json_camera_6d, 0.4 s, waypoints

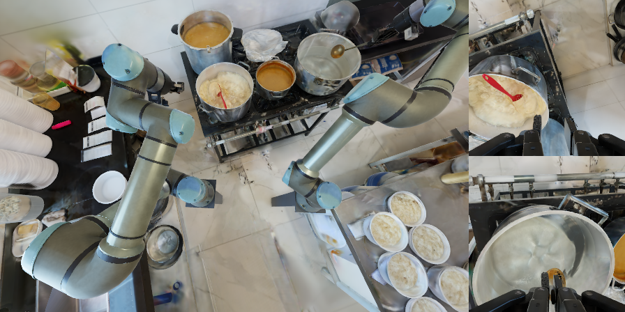R 693 -572 848, -26 6 96, -95 17 -27, 7. L -243 -266 675, 2 -19 98, -100 -4 2, 27. Camera 971, -2 -30 -96
{"right": {"position": [0.693, -0.572, 0.848], "rotation": [0.177, 0.984, -0.009, -0.949, 0.168, -0.267], "gripper": 0.007}, "left": {"position": [-0.243, -0.266, 0.675], "rotation": [-0.032, 0.982, 0.188, -0.999, -0.036, 0.016], "gripper": 0.027}}

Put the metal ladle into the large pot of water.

{"right": {"position": [0.700, -0.552, 0.932], "rotation": [0.188, 0.979, -0.085, -0.958, 0.163, -0.235], "gripper": 0.000}, "left": {"position": [-0.243, -0.266, 0.675], "rotation": [-0.032, 0.982, 0.188, -0.999, -0.036, 0.016], "gripper": 0.027}}
